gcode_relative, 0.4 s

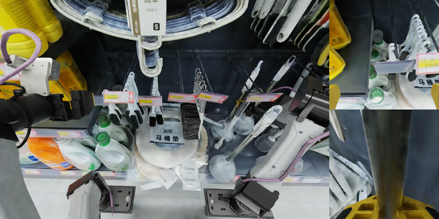R 449 -366 320, 77 59 -23, 60 -80 -4, 10. L 193 274 598, 84 -2 -55, -1 -100 1, 94. Camera -58 6 862, 63 3 -77, 3 -100 -1

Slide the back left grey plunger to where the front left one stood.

T1 G91 G1 X-47.1 Y9.1 Z1.1 A0.1 B0.1 C-1.8 S0.0
